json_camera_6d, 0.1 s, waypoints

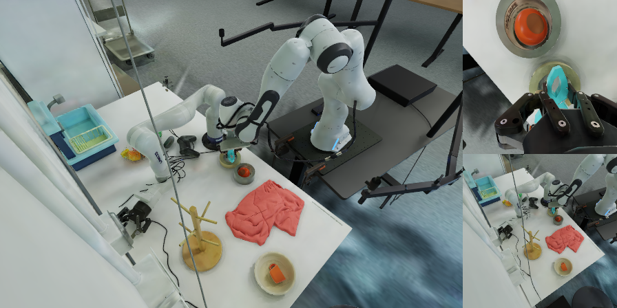R -3 4 1299, 2 65 76, -98 15 -10, 40. Camera 1049, 0 -65 -76
{"arm": {"position": [-0.003, 0.004, 1.299], "rotation": [0.182, 0.744, -0.642, -0.983, 0.151, -0.104], "gripper": 0.040}}

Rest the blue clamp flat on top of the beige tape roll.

{"arm": {"position": [-0.013, 0.011, 1.308], "rotation": [0.205, 0.744, -0.636, -0.979, 0.157, -0.132], "gripper": 0.000}}
